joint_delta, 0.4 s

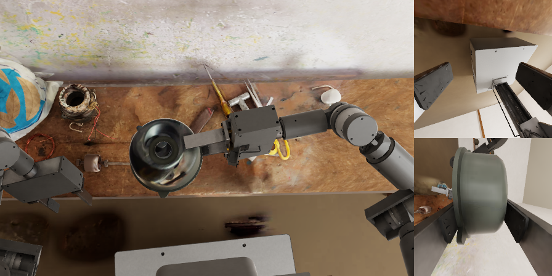R joints 143 -77 44 92 112 -50 40, 340 3 391, -11 99 -1, 1 1 100, 51. L joints -115 -81 110 -106 -52 129 -47, 314 315 115, -30 -30 -91, 5 -95 30, 86. Camera 76 0 1195, 33 -3 -94, -10 -100 0

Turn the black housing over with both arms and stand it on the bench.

R500500500500500500500459 L553451484598277420408500
